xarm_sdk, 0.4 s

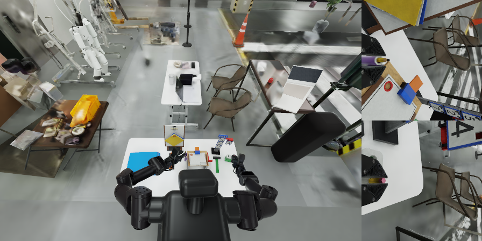R 517 -470 111, 81 -12 -57, -14 -99 0, 8. L 505 27 189, 62 -56 -54, -67 -74 0, 17. Camera -81 67 1420, 62 -1 -79, 1 -100 2
right.set_servo_cartesian([517.5, -469.9, 110.8, -180.0, -54.9, -8.2])
right.set_gripper_position(69)
left.set_servo_cartesian([505.4, 27.2, 189.2, 179.6, -57.2, -41.6])
left.set_gripper_position(140)

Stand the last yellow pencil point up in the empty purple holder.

right.set_servo_cartesian([517.2, -469.5, 161.5, -180.0, -54.9, -8.2])
right.set_gripper_position(0)
left.set_servo_cartesian([505.4, 27.1, 189.2, 179.6, -57.2, -41.6])
left.set_gripper_position(148)
